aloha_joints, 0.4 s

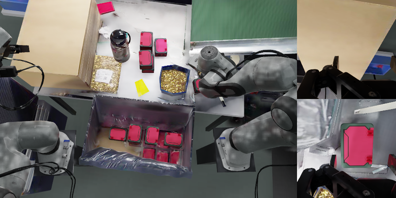R joints 26 -9 2 -161 -18 147 -52, 318 -325 97, 2 -17 -98, -99 -12 0, 88. L joints 2 -63 9 -160 5 126 6, 353 533 401, 48 0 -88, -1 100 -1, 88. Camera -150 1 1292, 30 -2 -96, -2 -100 1
[0.035, -1.094, 0.152, -2.799, 0.080, 2.204, 0.110, 1.00, 0.460, -0.158, 0.038, -2.817, -0.306, 2.571, -0.905, 1.00]

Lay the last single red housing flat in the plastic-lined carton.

[0.035, -1.094, 0.152, -2.799, 0.080, 2.204, 0.110, 1.00, 0.429, -0.049, 0.029, -2.818, -0.394, 2.678, -0.850, 1.00]
